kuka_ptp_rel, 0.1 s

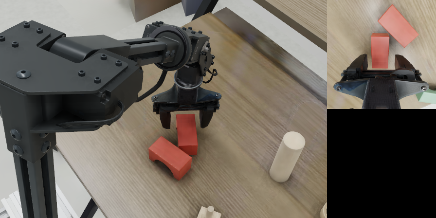R joints 22 12 22 2 53 -33, 288 123 46, 0 0 -100, -81 58 0, 48. Camera 21 -159 576, 38 47 -80, 78 -62 0

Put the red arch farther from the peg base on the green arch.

PTP_REL {A1 0.06, A2 0.32, A3 0.34, A4 0.03, A5 -0.87, A6 0.18}
GRIP(46.8)
